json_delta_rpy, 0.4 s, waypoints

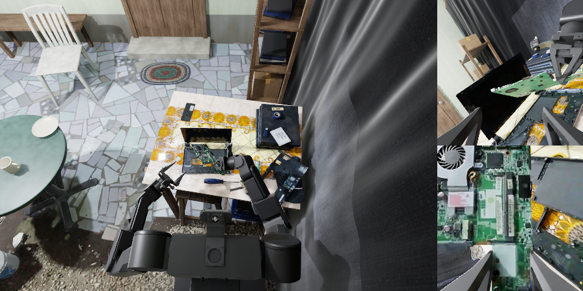R 469 17 95, 18 75 -64, 41 -65 -64, 36. L 414 196 159, 69 -70 19, -54 -67 -50, 64. Camera -105 -28 1265, 51 3 -86, 4 -100 -2

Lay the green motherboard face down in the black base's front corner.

{"right": {"position": {"x": -12.6, "y": 0.8, "z": 17.1}, "rotation": {"roll": 10.2, "pitch": 8.3, "yaw": -7.5}, "grip": 0.00}, "left": {"position": {"x": -2.7, "y": -21.2, "z": 0.1}, "rotation": {"roll": 6.2, "pitch": -9.9, "yaw": -13.1}, "grip": 0.65}}
